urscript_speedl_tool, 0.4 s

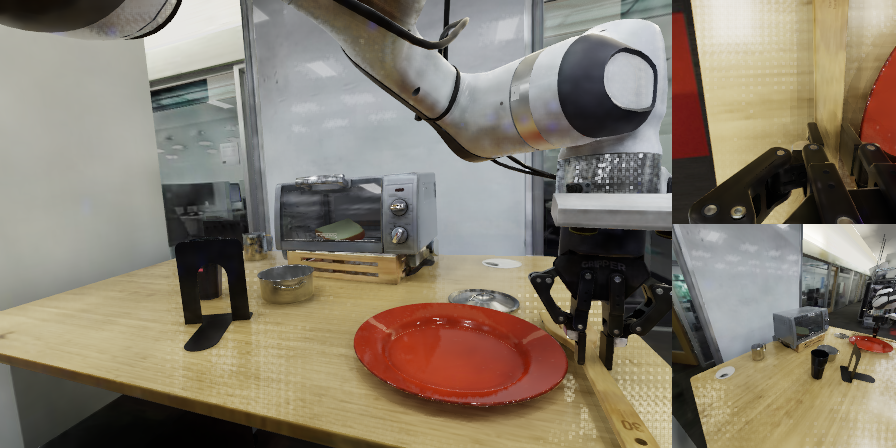R 273 214 349, -9 99 -9, -91 -5 42, 20. Camera 246, -1 13 99, 100 7 0

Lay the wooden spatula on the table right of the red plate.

speedl(in_tool([-0.002, 0.003, 0.016, 0.01, 0.00, 0.00]), a=5)
rq_move(255)
